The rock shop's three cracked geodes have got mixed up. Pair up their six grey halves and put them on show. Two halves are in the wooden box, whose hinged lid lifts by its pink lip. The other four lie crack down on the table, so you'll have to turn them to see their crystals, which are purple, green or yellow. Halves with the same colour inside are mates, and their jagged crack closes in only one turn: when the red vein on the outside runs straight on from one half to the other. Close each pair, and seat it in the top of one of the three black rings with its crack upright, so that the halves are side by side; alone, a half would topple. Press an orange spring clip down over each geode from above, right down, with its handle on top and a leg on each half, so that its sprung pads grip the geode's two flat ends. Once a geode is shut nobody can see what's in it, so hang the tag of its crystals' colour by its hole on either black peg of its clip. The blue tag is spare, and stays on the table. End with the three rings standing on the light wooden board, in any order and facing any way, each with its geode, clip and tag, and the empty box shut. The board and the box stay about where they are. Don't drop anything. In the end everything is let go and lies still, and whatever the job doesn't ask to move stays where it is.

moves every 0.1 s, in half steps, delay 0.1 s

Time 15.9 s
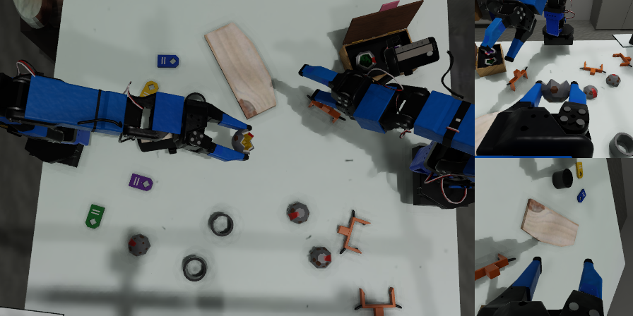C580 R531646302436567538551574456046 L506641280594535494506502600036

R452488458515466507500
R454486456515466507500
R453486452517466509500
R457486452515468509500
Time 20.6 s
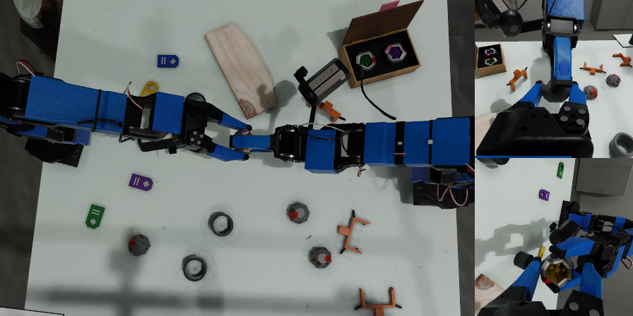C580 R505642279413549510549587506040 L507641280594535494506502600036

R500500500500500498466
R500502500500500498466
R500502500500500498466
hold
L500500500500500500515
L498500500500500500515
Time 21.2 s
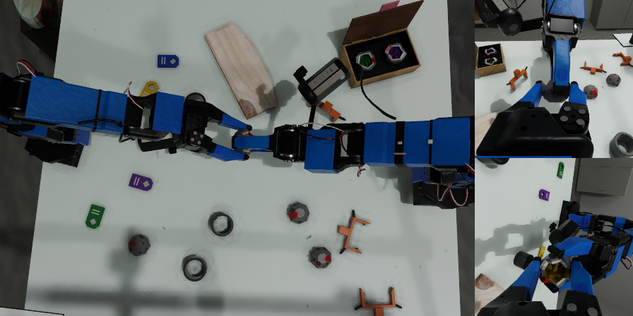C580 R505642279414549510550586506034 L507641280593535494506502600036

L500500500500500500512
R498494500
R498494500
hold
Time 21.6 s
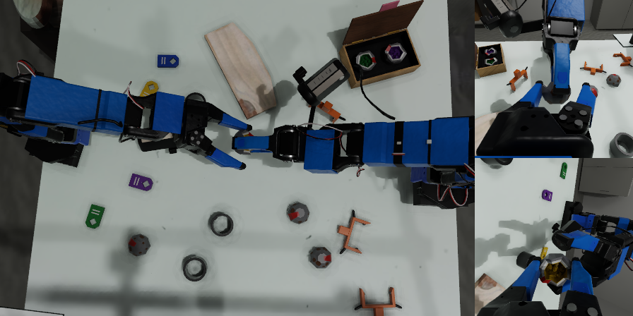C580 R505643279414551510551586505034 L507641280594535494506502600049

hold
L500500504
L501500506500498500500
L482494506
L468488505
L466496505
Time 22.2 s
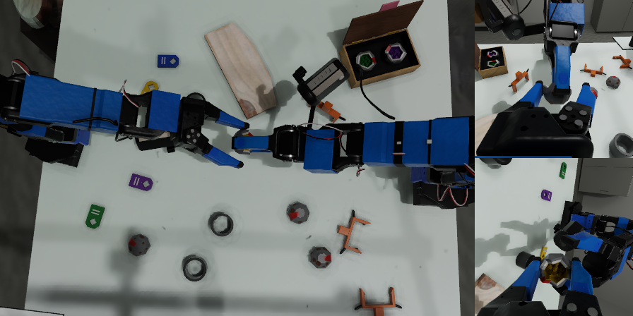C580 R505643279414551510551586505034 L505639281594533495505502600049

L472502505
L478500504
L486504503
L488504501
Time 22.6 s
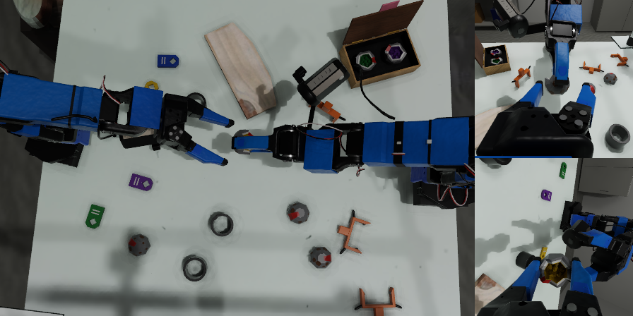C580 R505643279414551510551586505034 L500637281594534495505502600049

L486502501
L484500503
L484502503
L486502501
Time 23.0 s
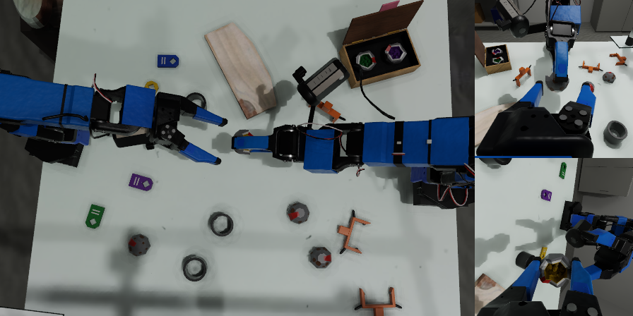C580 R505642279414551510551586506034 L497636281594534495505502600049

L490504501
L494506503
L498508502
L498508502
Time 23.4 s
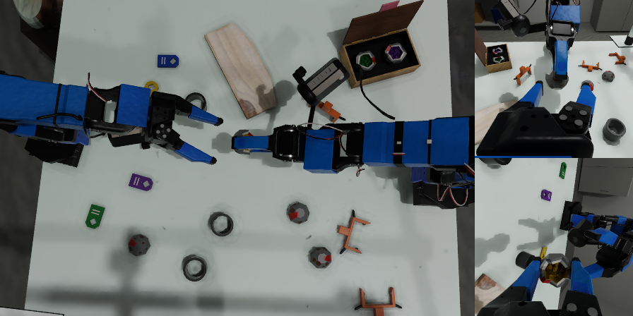C580 R505642279414551510551586506034 L496636282594534495505502600049

L498506502
L498506502
L498504500
L498504500
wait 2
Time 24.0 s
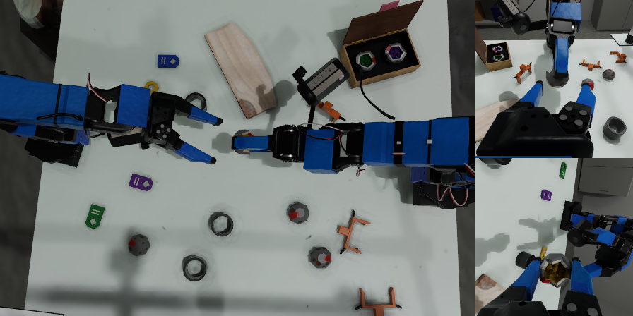C580 R505642279414551510551586506034 L496637282594535495505502600049

hold
R518492498 L488510501492496503500
R536482495 L476520502486494505500
R526482498498500502490 L484514501452480506500
R506488499498502502490 L496502500420466507500
R504506496493502495490 L500498500414464506500
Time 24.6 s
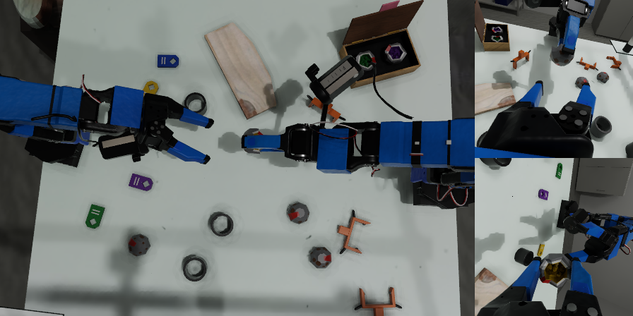C580 R509639279414550510550586506034 L493640282592538495493528596049

R507520491493500487490 L500500500414466506500
R505514491463518493490 L502498498416466504500
R502506496436538504490 L502498496414466504500
R500502496432542506490 L502496498414466504500
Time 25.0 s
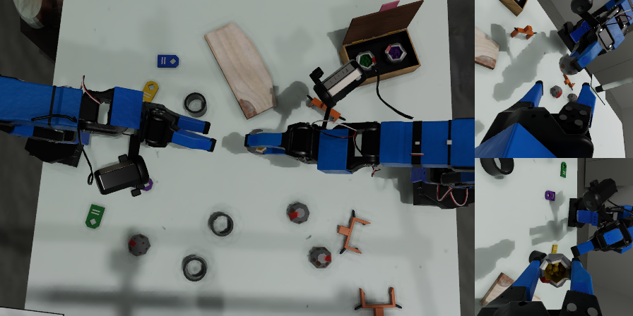C580 R510642279417555509553583483034 L493641284591541494468579552049

R499500494430542506490 L500496496416468504500
R500500496432542506490 L499496494414468504500
R500502496432542506490 L501498494414468506500
R498500496432542506490 L502496496414468506500
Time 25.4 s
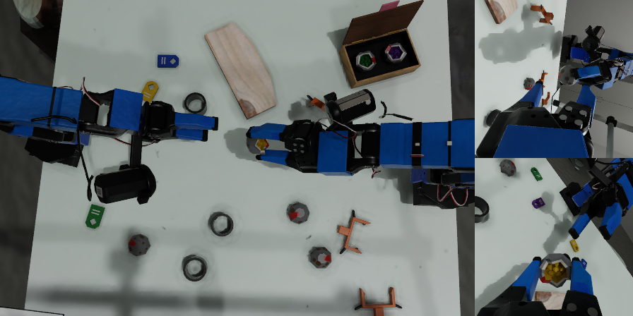C580 R510642279417555508534561429034 L492641284591541491458589482049

R499500494432542504490 L502494496414468506500
R505514493455528490490 L501494494414468508500
R511530493480512474490 L501496494414468508500
R513534493485508469490 L504494496414466506500
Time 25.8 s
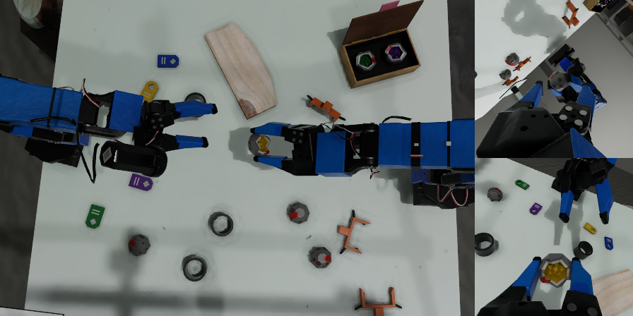C580 R511644279421561507513528405034 L492642284591540488467553422049

R511534493485510469490 L504494496414466508500
R512534495485510469490 L484508495447480509500
R513534493487510469490 L463526495477494510500
R513534493487512467490 L455536494483496514500
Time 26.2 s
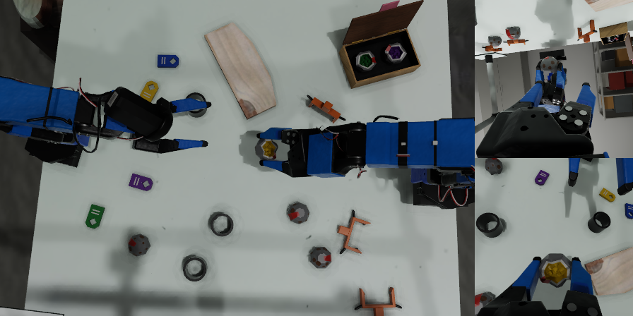C580 R515652279439579505511515402034 L490643283591539487483506402049

R513534493487514467490 L457538494483496514500
R513534493489514469490 L478520496491498507500
R516536495491514467490 L494506497
R516536495491514467490
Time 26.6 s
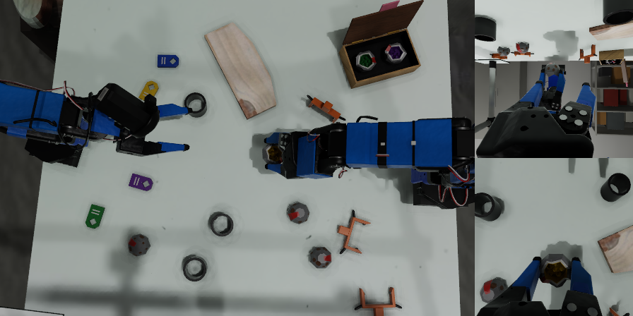C580 R518659278460592503503505400034 L483649283589544486486496401049

R514534495493514468490
R513534493493514466490
R513534493495516466490 L500500496
R515534493495516466490
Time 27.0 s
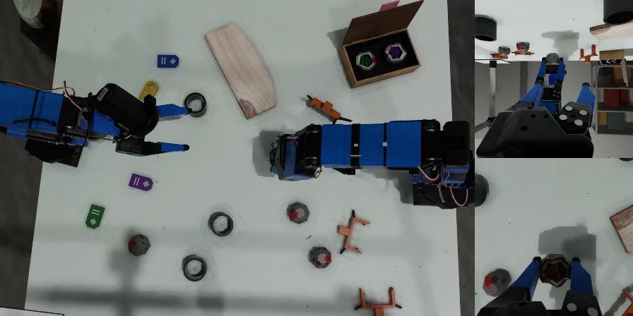C580 R521666277484599501493500400034 L483649283589544485486496401049

R514532495497512470490
R508520495498508482490
R504518496499504492490
R500518496
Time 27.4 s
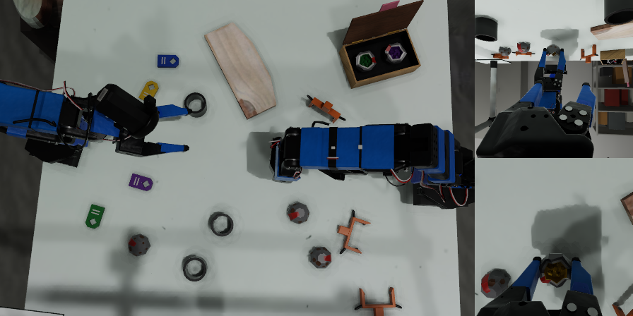C580 R523671277500600500485500401034 L483649283588544485485496401049

R500518496
R500514496500502498490
R504514496
R506516495
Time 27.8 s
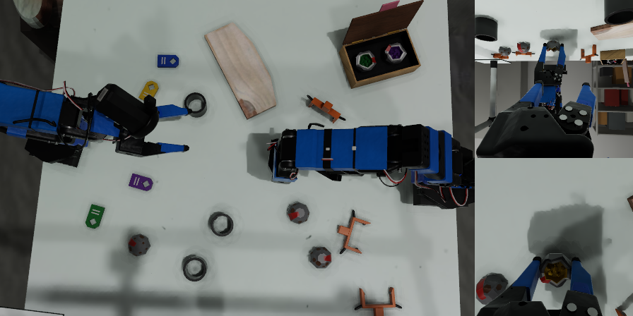C580 R523674277503600500485500401034 L483649283588544485485496401049

R506516495
R506512495
R508508495
R508508495
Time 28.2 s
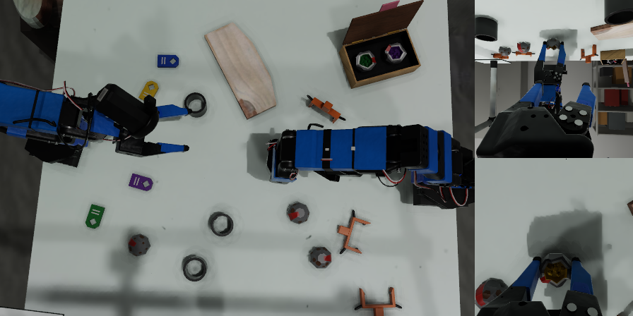C580 R522674277500600500485500401034 L483649283588544485485496401049

R508508495
R508508495
R508508495
R508508495
R506508497
R506506497
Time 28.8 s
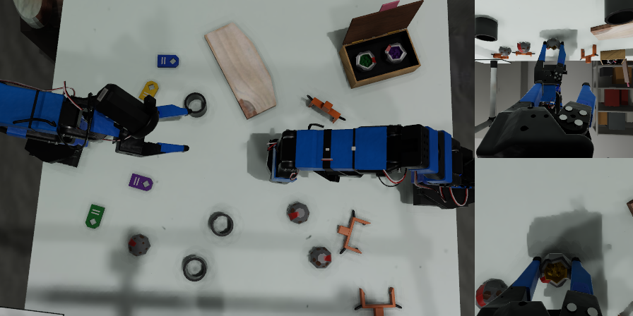C580 R522674277499600500484500401034 L483649283588544485485496401049

R504506498
R504504498
R504504498
R502504498
R502504498
R504504500
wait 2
R502502500500500498514
R502502500500500498512
R504502500500500496510
R486484505501504508500
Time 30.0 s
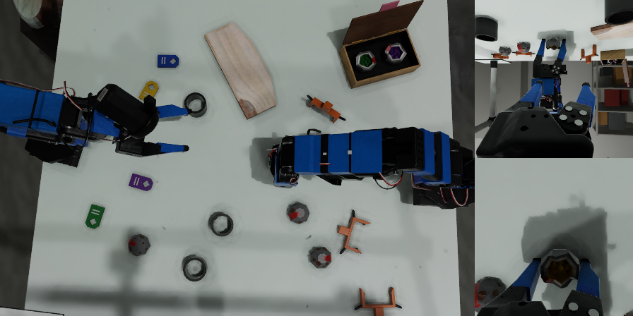C580 R525678276506600500486500401044 L483649283588544485485496401049

R488486505501502506500
R492490505
R492492503
R494494499
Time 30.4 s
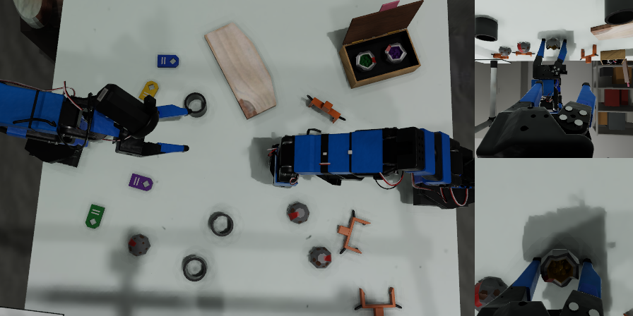C580 R525677276505600500485500401045 L483649283588544485485496401049

R496492496500498502500
R496494496
hold
hold
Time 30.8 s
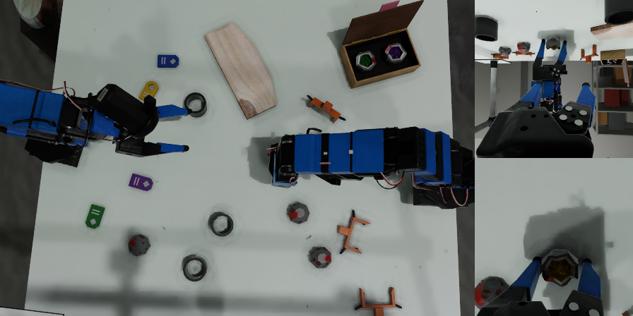C580 R524676276504600500485500401045 L483649283588544485485496401049

hold
R496470500
R494442501500500504500
R501462488501502510500
R514494475501506508500
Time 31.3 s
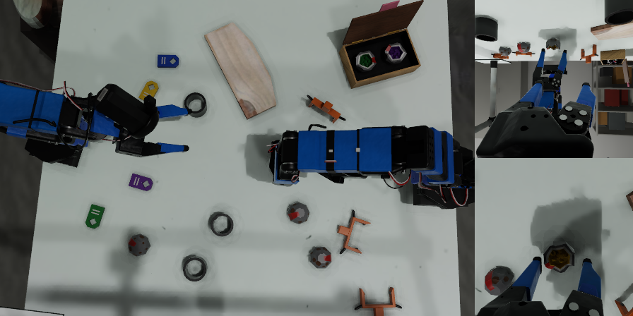C580 R523669276501600500484500401045 L483649283588544485485496401049

R534506457500508504500
R541502446499508508500
R529502463
R529502463498502504500
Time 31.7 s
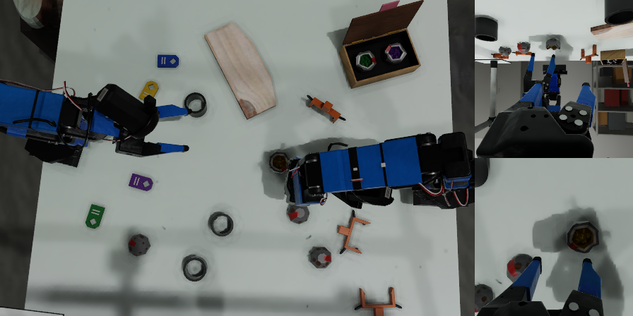C580 R529669267495600499479498402045 L483649283588544485485496401049

R534502453497506506500
R538504450496502504500
R524502472
R520502478498500502500
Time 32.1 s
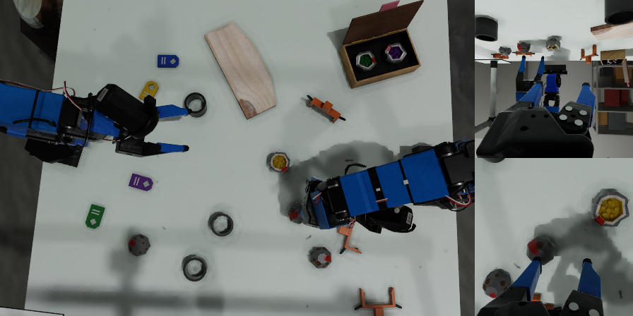C580 R534669259491600497476495403045 L483649283588544485485496401049

R520502474496502504500
R520502474
R516502480498500502500
R515502485
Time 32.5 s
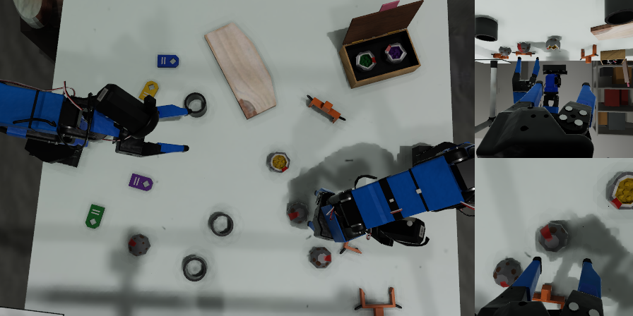C580 R538669254489599495475493403045 L483649283588544485485496401049

R513502487498500502500
R511502487
R511502489
R511502489498500500500
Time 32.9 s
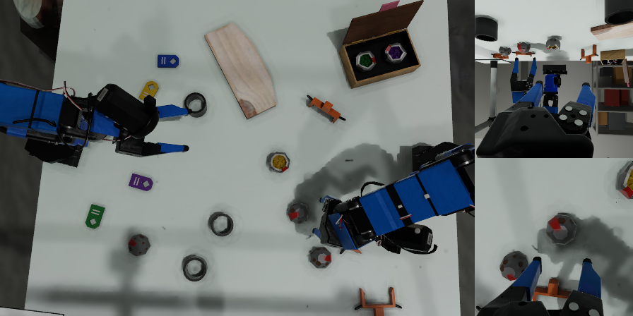C580 R540669251487599494475491404045 L483649283588544485485496401049

R509502491
R508502495
R504502498
R504502500
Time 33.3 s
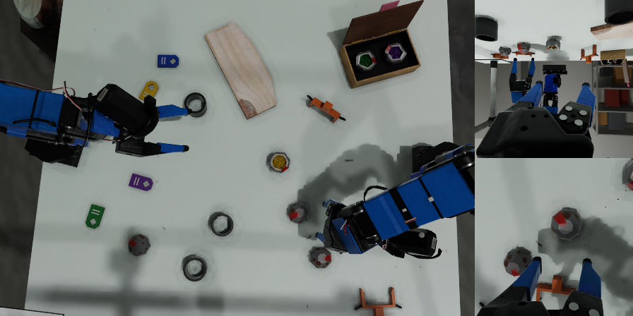C580 R541669250487599493475490404045 L483649283588544485485496401049

R504502500
hold
R502504500
hold
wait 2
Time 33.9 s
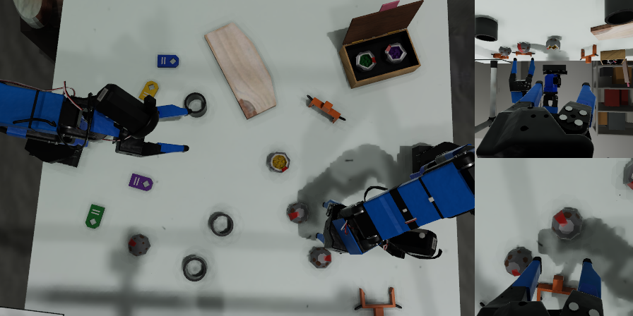C580 R541669249486599493475490404045 L483649283588544485485496401049

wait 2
R479504512505508489500
R458508524508516481500
R461504518505514488500
R471506513505510489500
R467506513505510488500
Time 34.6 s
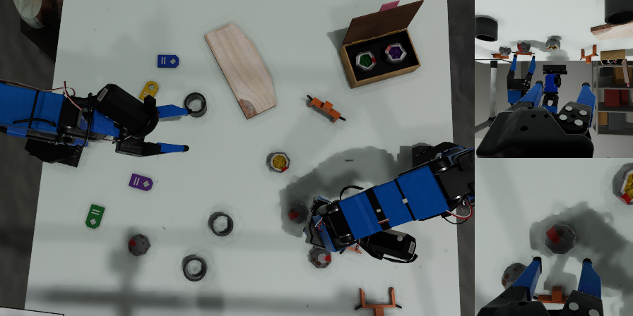C580 R536670252496600498466497406045 L483649283588544485485496401049

R475504512503508492500
R491514507
R498520504
R498520502
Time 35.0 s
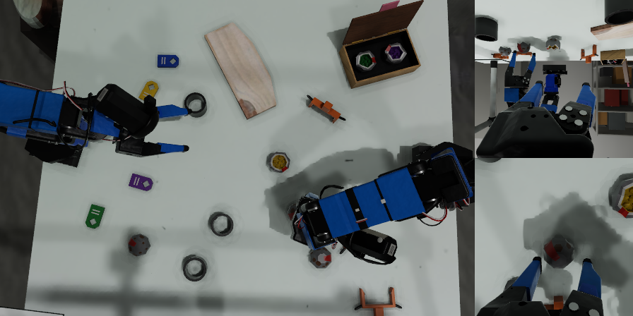C580 R532672253501600500462500407045 L483649283588544485485496401049

R498514504
R496512502
R496514502
R494514503500500502500
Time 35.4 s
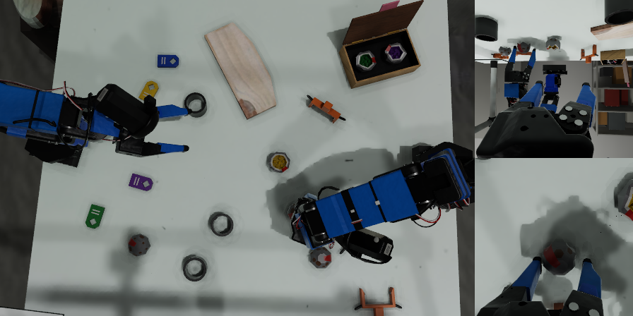C580 R533676253502600500462501407045 L483649283588544485485496401049

R492512501
R494512503
R494506503
R494502503
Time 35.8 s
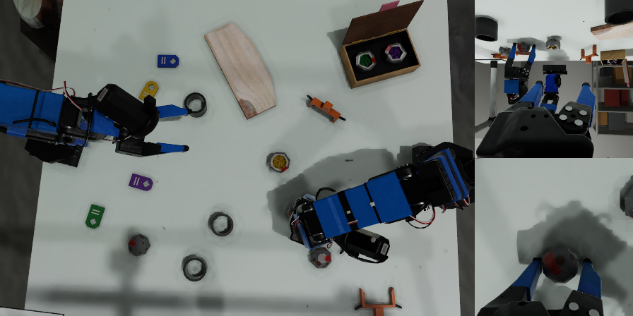C580 R532678253501600500462501407045 L483649283588544485485496401049

R496500502
R494500503
R494500503
R496500502
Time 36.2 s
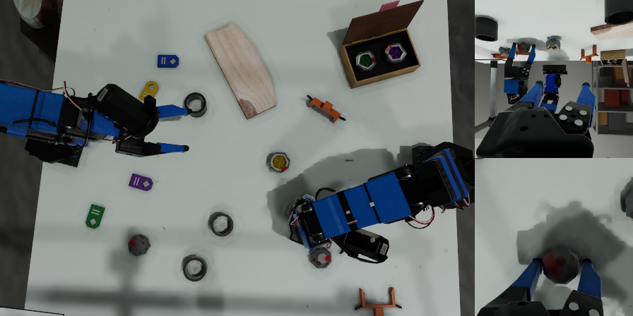C580 R532678253501600500462500407045 L483649283588544485485496401049

hold
hold
R500498504500502502460
R503498508500502502460
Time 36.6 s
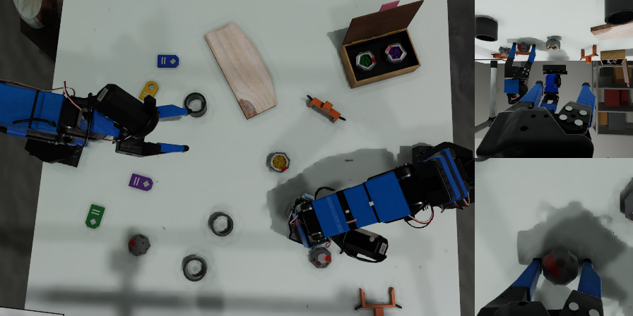C580 R531678253500600500462500408040 L483649283588544485485496401049

R500498504500500502466
R504500504500500498466
R504500502500502498466
R504500502
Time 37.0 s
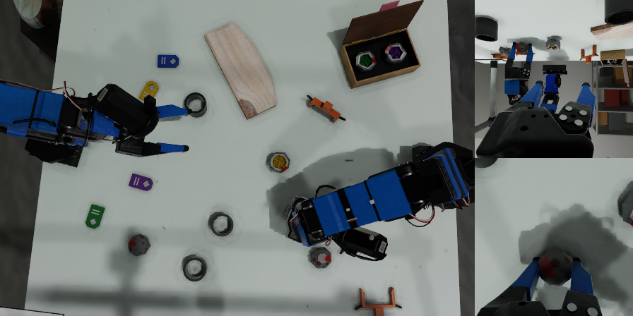C580 R531678253499600499462499408035 L483649283588544485485496401049

R504500502
hold
R504500502
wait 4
R500472500500498500490
R500442500500498502490
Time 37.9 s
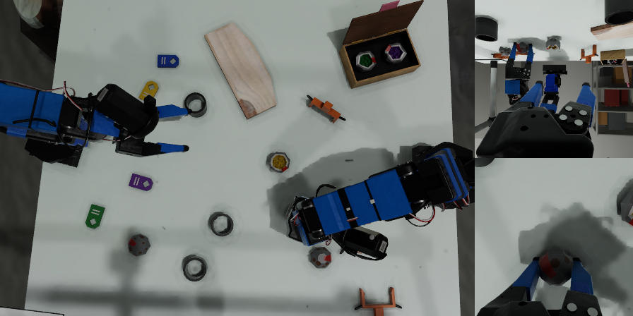C580 R532677254500600500462500408035 L483649283588544485485496401049

R490446503494490521490
R489466507493482531490
R493474511493482533490
R489472509493482537490
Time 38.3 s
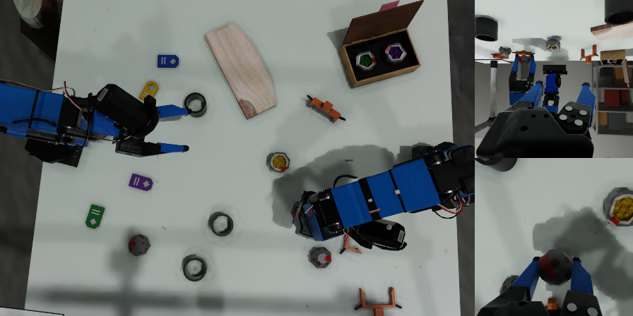C580 R531669255488599496470493405035 L483649283588544485485496401049

R491472509497480536490
R489472509499482536490
R489472509499484536490
R491472509501482536490
